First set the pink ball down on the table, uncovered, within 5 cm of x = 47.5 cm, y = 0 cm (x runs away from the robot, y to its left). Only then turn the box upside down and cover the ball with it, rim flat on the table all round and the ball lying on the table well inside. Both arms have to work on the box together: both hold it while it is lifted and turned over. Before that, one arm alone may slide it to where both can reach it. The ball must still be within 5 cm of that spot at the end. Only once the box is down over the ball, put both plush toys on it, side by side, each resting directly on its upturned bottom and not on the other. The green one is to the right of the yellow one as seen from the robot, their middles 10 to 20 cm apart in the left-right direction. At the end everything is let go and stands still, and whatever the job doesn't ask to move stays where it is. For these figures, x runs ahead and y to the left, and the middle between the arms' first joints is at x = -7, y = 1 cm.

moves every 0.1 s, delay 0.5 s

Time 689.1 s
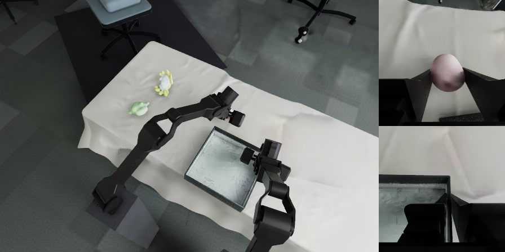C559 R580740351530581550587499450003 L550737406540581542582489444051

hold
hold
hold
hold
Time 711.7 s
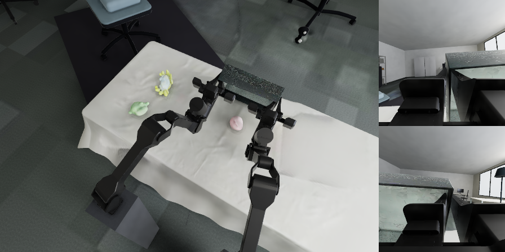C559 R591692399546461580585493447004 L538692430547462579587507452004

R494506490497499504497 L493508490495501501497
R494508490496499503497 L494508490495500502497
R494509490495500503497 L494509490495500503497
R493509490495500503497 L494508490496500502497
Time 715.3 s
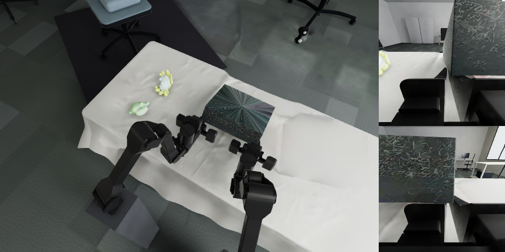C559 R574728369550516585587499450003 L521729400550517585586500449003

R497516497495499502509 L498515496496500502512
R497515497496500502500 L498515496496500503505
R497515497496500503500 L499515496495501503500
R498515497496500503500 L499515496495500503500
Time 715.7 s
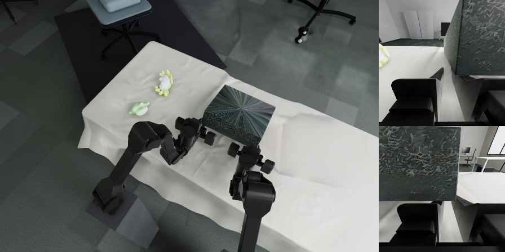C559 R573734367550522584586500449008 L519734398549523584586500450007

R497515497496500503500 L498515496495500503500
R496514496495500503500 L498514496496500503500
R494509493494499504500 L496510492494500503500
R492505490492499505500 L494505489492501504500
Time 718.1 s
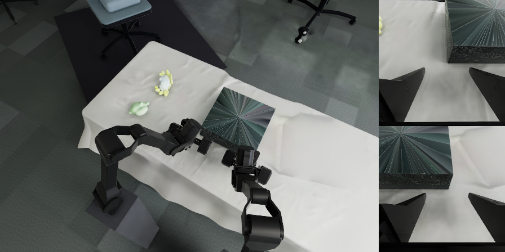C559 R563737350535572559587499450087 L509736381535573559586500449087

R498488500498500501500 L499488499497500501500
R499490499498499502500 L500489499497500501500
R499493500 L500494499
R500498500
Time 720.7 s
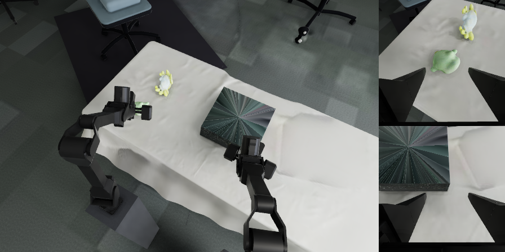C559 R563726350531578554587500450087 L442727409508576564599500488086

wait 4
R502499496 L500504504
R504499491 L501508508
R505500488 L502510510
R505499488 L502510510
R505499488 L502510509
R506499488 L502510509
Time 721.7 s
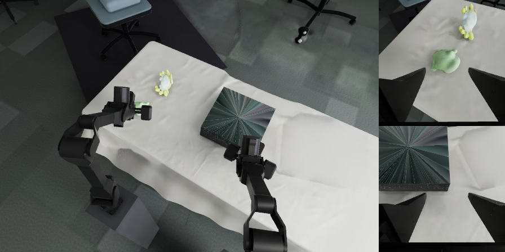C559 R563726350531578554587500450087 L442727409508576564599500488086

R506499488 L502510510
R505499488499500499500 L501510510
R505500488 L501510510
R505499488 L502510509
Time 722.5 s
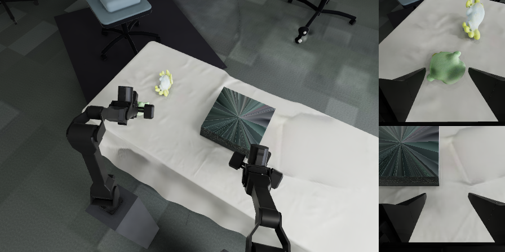C559 R567725341531578554587500450087 L443735416508576564599500488086

L501507506
L501503503500500500495
L500501501500500500495
L500500501500500500490
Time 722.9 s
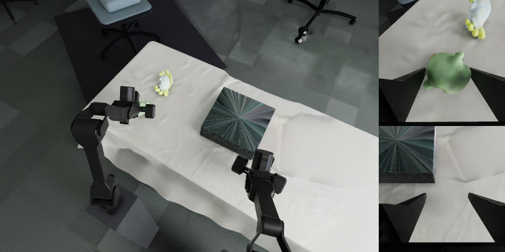C559 R569725336531578554587500450087 L444740420508576564599500488086

L501500500500500500490
L500500500500500500490
L500500500500500500490
L500500500500500500495
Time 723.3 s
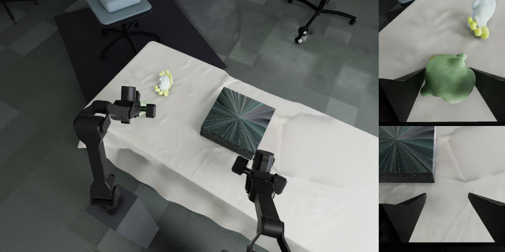C559 R569725336531578554587500450087 L444742422508576564599500488083

L500500500500500500490
L500500500500500500495
L500500500500500500495
L500496500500500500495
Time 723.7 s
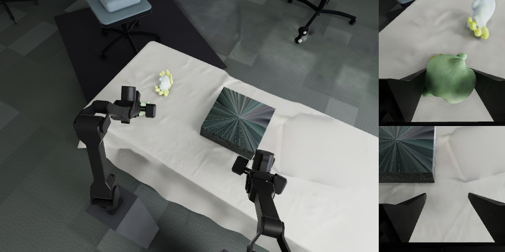C559 R569725336531578554587500450087 L444742422508576564599500488073

L500493499500500500505
L500491500
L500492501
L500492500
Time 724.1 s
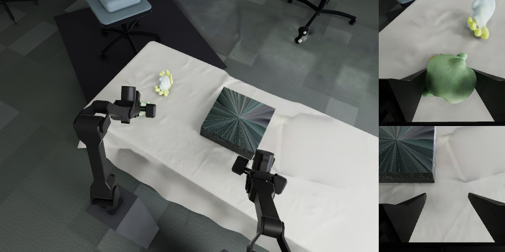C559 R569725336531578554587500450087 L444742422508576564599500488072

L500492500
L500493501
L500494501
L500494500
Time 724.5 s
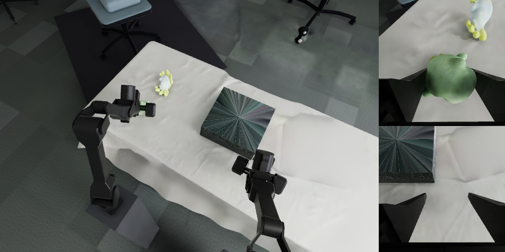C559 R569725336531578554587500450087 L444739422508576564599500488072

L500494500
L500495500
L500495501
L500496501
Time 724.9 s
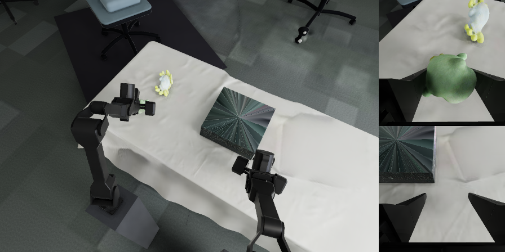C559 R569725336531578554587500450087 L444737422508576564599500488072

L500495501
L500495500
L500494500
L500495500
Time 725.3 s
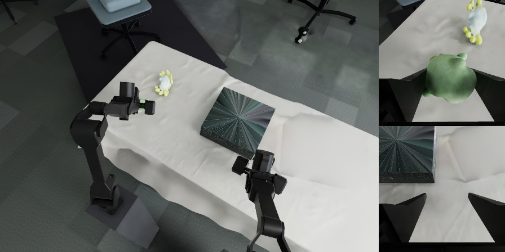C559 R569725336531578554587500450087 L444735421508576564599500488072

L500494501
L500495500
L500497501
hold
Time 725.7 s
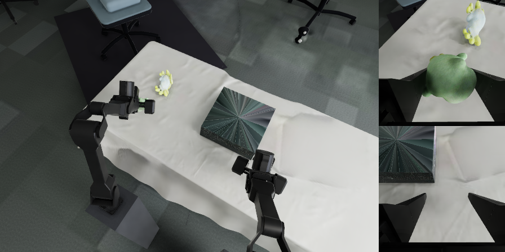C559 R569725336531578554587500450087 L444734422508576564599500488072

hold
hold
hold
hold
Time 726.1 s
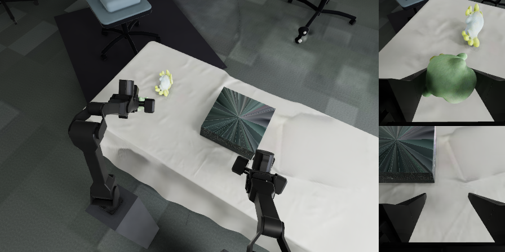C559 R569725336531578554587500450087 L444732422508576564599500488072

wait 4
L504499501500501500500
L516496506500504500500
L534493511500508500500
L552490515501511500500
L568488515502514500500
L583486512502517499500
L595485504502519499500
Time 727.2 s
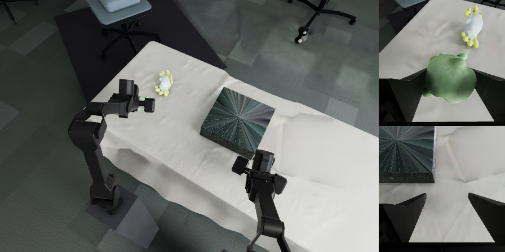C559 R569725336531578554587500450087 L445731422509576564599500487072

L604484495502520499500
L611483484502521499500
L612484472501522499500
L610485460501521499500
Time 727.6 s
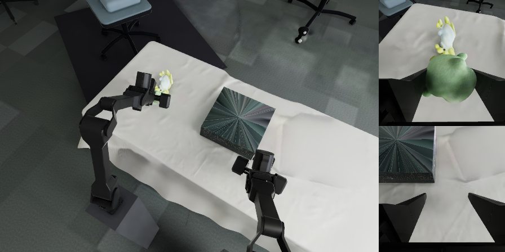C559 R569725336531578554587500450087 L467728429520575563595500470072

L604486450502520499500
L594488444502519498500
L582490441501518498500
L567491443501516499500
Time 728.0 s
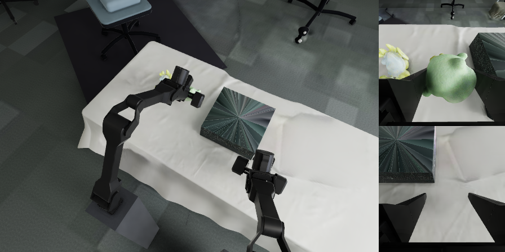C559 R569725336531578554587500450087 L509722427538573557583500444072

L553493449501513499500
L538495460500509500500
L521498476500505500500
L507500491
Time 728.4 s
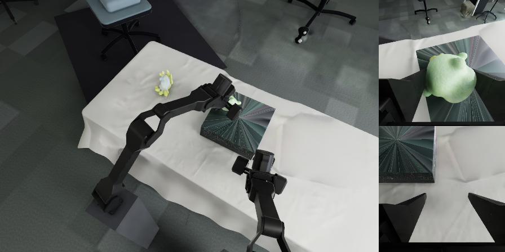C559 R569725336531578554587500450087 L550717408554571545564500423072

hold
hold
hold
hold
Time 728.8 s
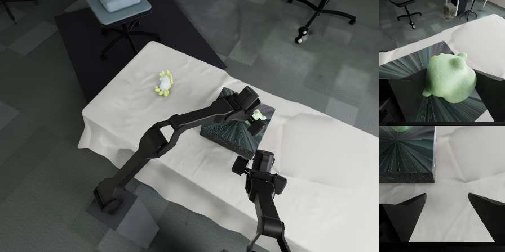C559 R569725336531578554587500450087 L570715390561570536550500414072

hold
hold
L500505501
L501511500
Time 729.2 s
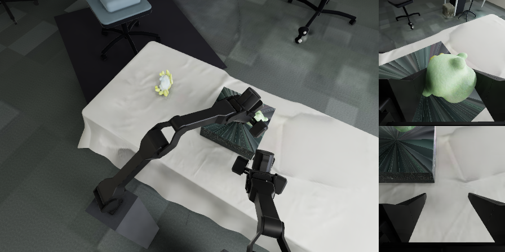C559 R569725336531578554587500450087 L571715389562570536550500413072

L501516500
L501515500
L500514501
L501514500
L500509500500500500516
L500503499500500500516
L500499500500500500510
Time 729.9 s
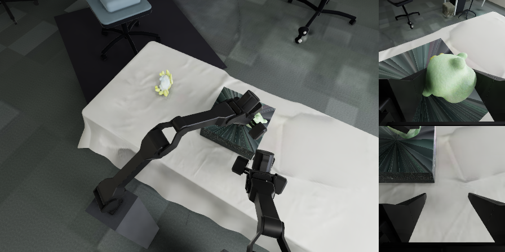C559 R569725336531578554587500450087 L571719389562570535550500413072

hold
hold
hold
hold
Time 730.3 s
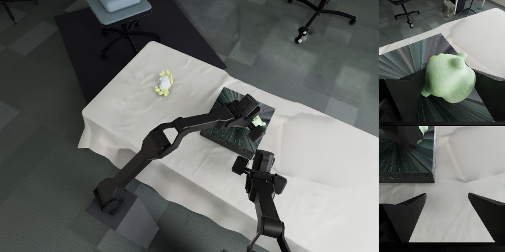C559 R569725336531578554587500450087 L571724389561570535550500413083

L498495498
L496490497
L494486498
L495486497
L494487497
L494487498
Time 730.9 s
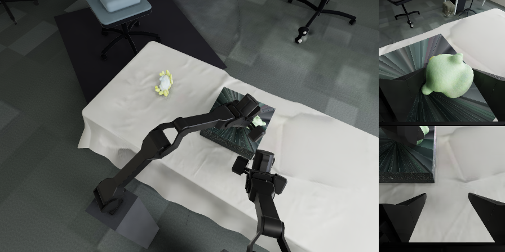C559 R569725336531578554587500450087 L571723389561570536550500413086

L494487497
L494486497
L494486497
L494487497
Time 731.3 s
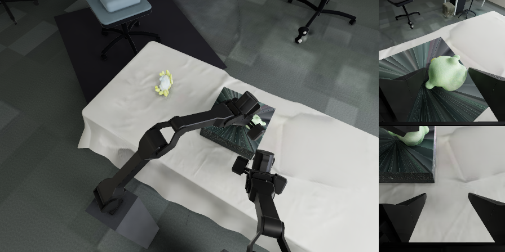C559 R569725336531578554587500450087 L570718388562570536550500413086

L494487497
L494487497
L497493499
L499498500
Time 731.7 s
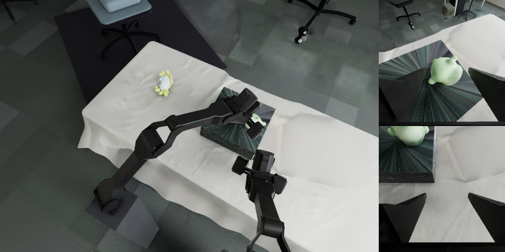C559 R569725336531578554587500450087 L567712386562570536550500413086

hold
hold
hold
hold
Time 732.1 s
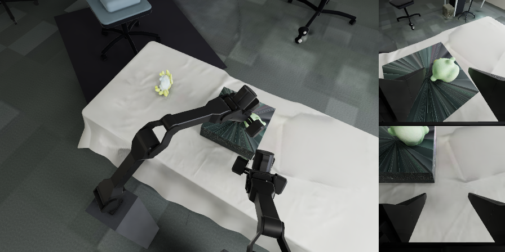C559 R569725336531578554587500450087 L566707385562570536550500413086

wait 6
L494501508500498500500
L479504529499493501500
L457509557498485502500
L433511580497478503500
L412514589496473504500
L395516590495470504500
L383517582494468503500
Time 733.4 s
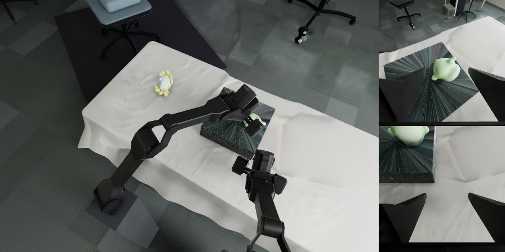C559 R569725336531578554587500450087 L564707387561571536551500414086

L378516569495469503500
L383515553495472503500
L397513537496476502500
L420509523497481501500
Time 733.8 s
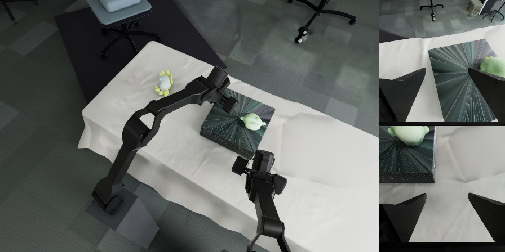C559 R569725336531578554587500450087 L534712418544575550575500434086

L451505511498488500500
L481501504499495500500
L497500500
hold
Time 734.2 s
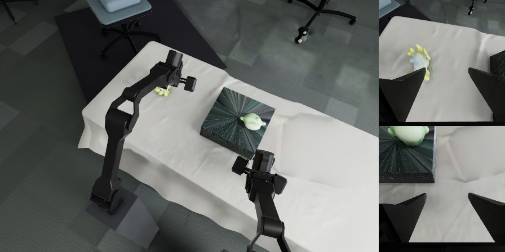C559 R569725336531578554587500450087 L492717441520580557594500467086

hold
hold
hold
hold
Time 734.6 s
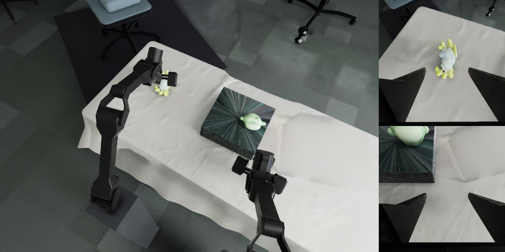C559 R569725336531578554587500450087 L469720446508582557599500485086

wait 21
L501505502500502500500
L501509505500504500500
L500513506500506500500
L500513507500506501500
L501513507500505501500
L500513506500505501500
L500512507500504500500
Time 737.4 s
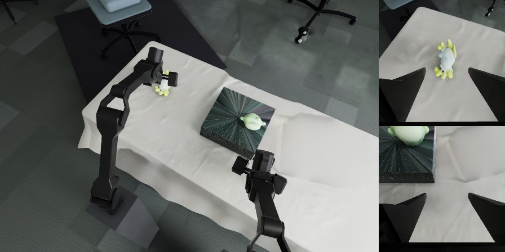C559 R569725336531578554587500450087 L470720446509581557599500484086

L500512507
L500512507
L501512507
L502512508
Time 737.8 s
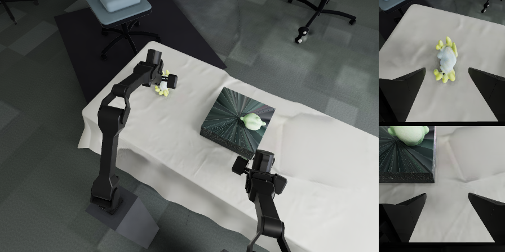C559 R569725336531578554587500450087 L470726449513582556597500477086

L502511508
L502511508
L502511508
L501507505
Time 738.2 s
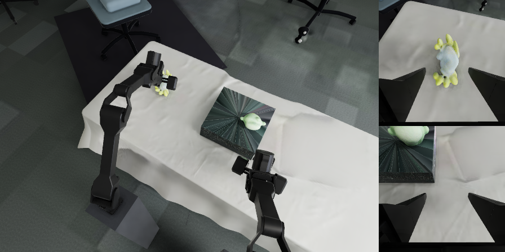C559 R569725336531578554587500450087 L470730451515582556596500474086

L500507504
L501508505
L502507505
L502506505
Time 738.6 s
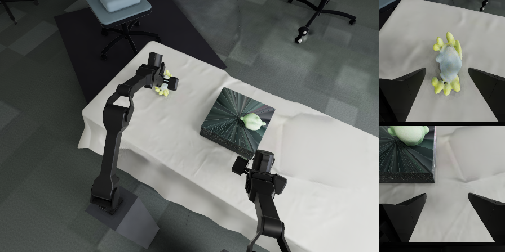C559 R569725336531578554587500450087 L471735455515582556596500474086

L501507505
L500507504
L500505503
L501503501500500500495
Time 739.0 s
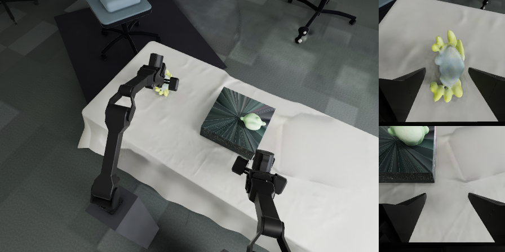C559 R569725336531578554587500450087 L471738456515582556596500474086

L500501500500500500495
L499502500500500500490
L499500501500500500490
L500501500500500500495
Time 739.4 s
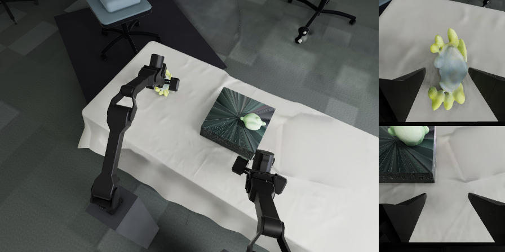C559 R569725336531578554587500450087 L472740458515582556596500474086

L500500500500500500490
L500502499500500500490
L500500500500500500490
L500500500500500500490
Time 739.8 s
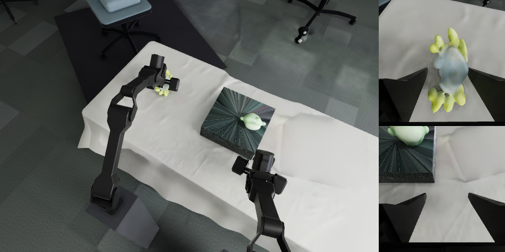C559 R569725336531578554587500450087 L472741458515582556596500474070

L500499500500500500490
L500501500500500500490
L500500500500500500495
L500500500500500500495
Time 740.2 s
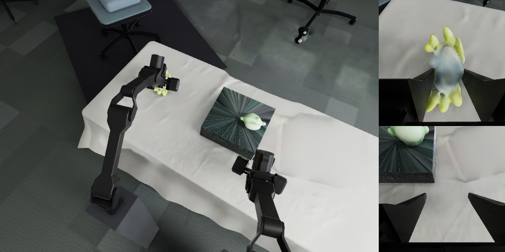C559 R569725336531578554587500450087 L472741458515582556596500474054

L500496500500500500490
L500492499500500500495
L500489500500500500490
L500487501501500500490
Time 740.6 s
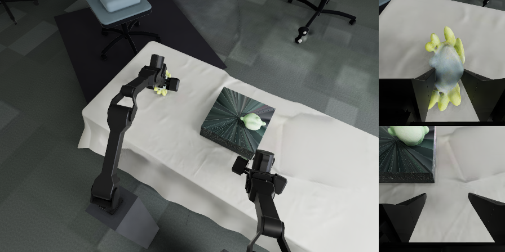C559 R569725336531578554587500450087 L472741458515582556596500474042

L500488500500500500495
L500488500500500500490
L500492500500500500495
L500496500501500500495
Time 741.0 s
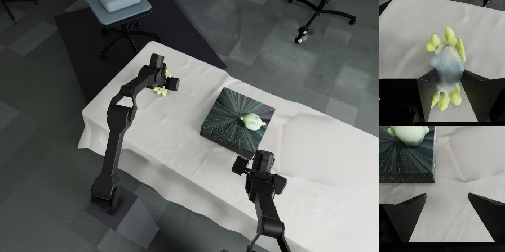C559 R569725336531578554587500450087 L471739458515582555597500474037

L500498500501500500495
L500499501500500500505
L500498501
hold
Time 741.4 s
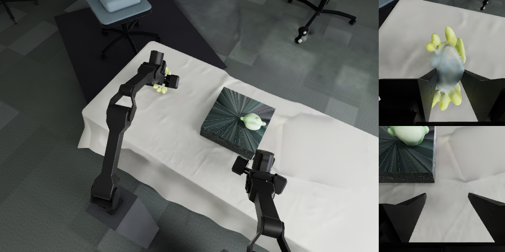C559 R569725336531578554587500450087 L471735458515582555597500474036

hold
hold
hold
L512496496500502500500
